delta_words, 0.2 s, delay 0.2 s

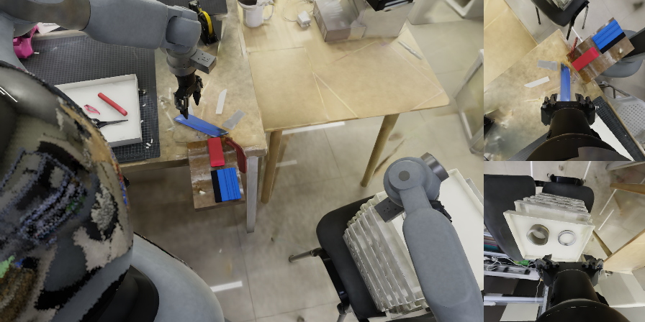R 464 851 394, 51 82 26, -44 0 90, 101. L -149 880 711, 0 100 0, -47 0 -89, 59. Camera 950, 0 86 52, 100 0 0

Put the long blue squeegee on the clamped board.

R right 0 open 1 L right 17 down 46 near 9 cw 1 open 1
